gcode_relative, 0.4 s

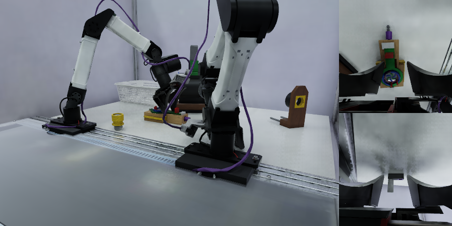R 140 -300 14, 16 -20 -97, 80 60 1, 73. L 267 18 59, -7 -54 -84, -100 1 7, 70. Camera -598 -497 284, 83 50 -23, 51 -86 0

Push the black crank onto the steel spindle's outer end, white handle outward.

T1 G91 G1 X0.4 Y0.2 Z-0.1 A0.0 B0.0 C0.0 S72.9
T2 G91 G1 X0.5 Y2.2 Z-0.7 A-7.0 B-0.5 C-0.1 S85.9
